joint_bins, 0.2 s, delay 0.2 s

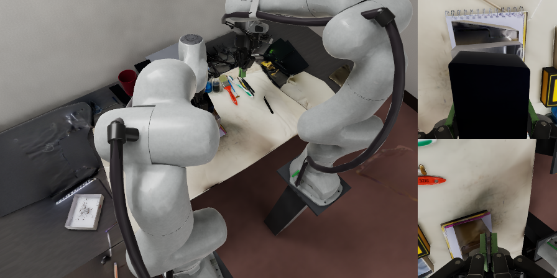R joints -40 2 37 -121 12 99 91, 438 -272 238, -37 24 -90, -91 7 40, 6. L joints -12 9 -26 -124 4 132 -125, 437 -38 177, -1 0 -100, 100 -9 -1, 76. Camera -152 310 1056, 43 -30 -85, -57 -82 0

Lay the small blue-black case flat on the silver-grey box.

128 128 128 128 128 128 128 18 128 131 129 126 128 132 125 172
